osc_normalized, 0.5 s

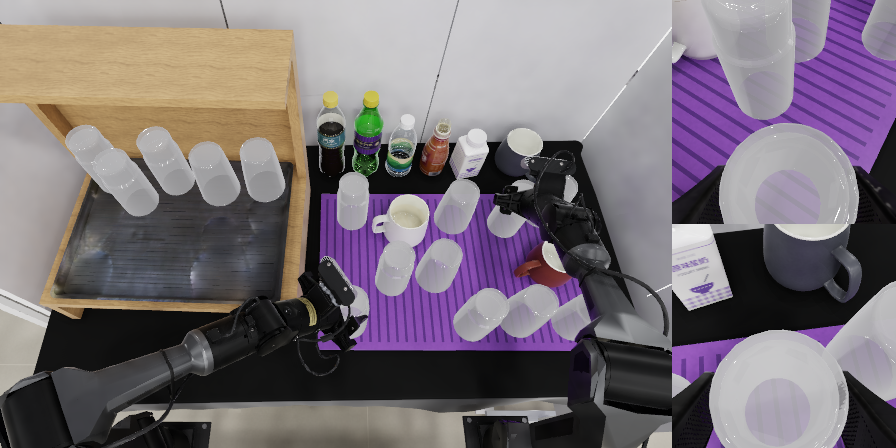R 442 -380 129, 67 -11 -73, -17 -99 0, 60. L 223 -28 129, 35 -58 -73, -85 -52 0, 60. Camera -1 -5 865, 46 0 -89, -1 -100 -1

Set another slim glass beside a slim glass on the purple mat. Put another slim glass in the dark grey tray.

[-0.176, 0.171, 0.313, 0.005, 0.017, 0.087, 0.62, 0.050, 0.116, 0.402, 0.014, 0.008, 0.059, 0.63]
